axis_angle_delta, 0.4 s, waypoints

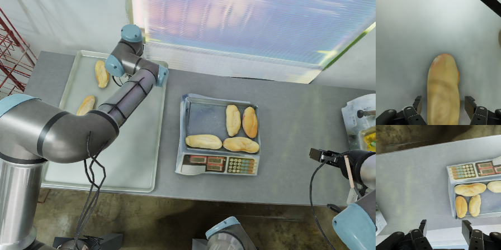R 359 -419 419, 45 -7 -89, 13 99 -1, 61. L 781 190 26, 0 0 -100, 54 84 0, 72. Camera 165 26 972, 40 -9 -91, 6 -99 13

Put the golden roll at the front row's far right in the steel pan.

right position: 0.0 0.0 0.0; gripper: 6.1
left position: -0.1 0.1 -0.1; gripper: 5.0
